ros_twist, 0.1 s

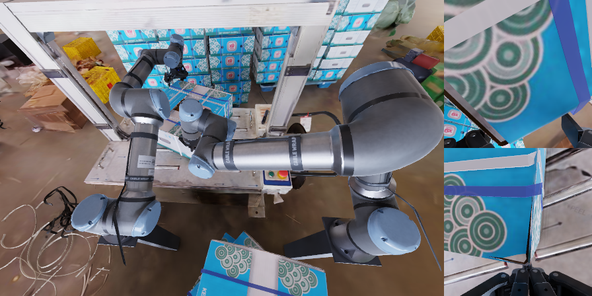R 330 201 140, 19 20 -96, -31 -92 -25, 0. L 892 430 139, 9 33 -94, -64 74 20, 88. Camera -115 3 757, 59 7 -80, 7 -100 -4

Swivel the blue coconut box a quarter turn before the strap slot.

right_twist: {linear: {x: 0.005, y: -0.020, z: 0.006}, angular: {x: -0.04, y: 0.02, z: 0.07}}
right_gripper: {position: 0.000}
left_twist: {linear: {x: -0.012, y: 0.026, z: 0.000}, angular: {x: -0.06, y: 0.01, z: 0.12}}
left_gripper: {position: 0.088}
